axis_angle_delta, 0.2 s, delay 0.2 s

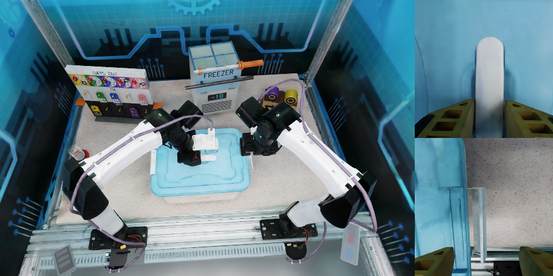R 210 -180 223, 21 0 -98, 2 -100 0, 50. L 211 12 195, 1 -38 -92, -100 -2 -1, 24. Camera -183 2 945, 53 -3 -85, -5 -100 0

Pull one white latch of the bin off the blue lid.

right position: -0.3 1.3 1.2; rotation: 0.40 -0.56 0.73 11.0; gripper: 5.0
left position: 0.0 0.1 0.1; rotation: 0.72 0.69 0.01 0.7; gripper: 3.9
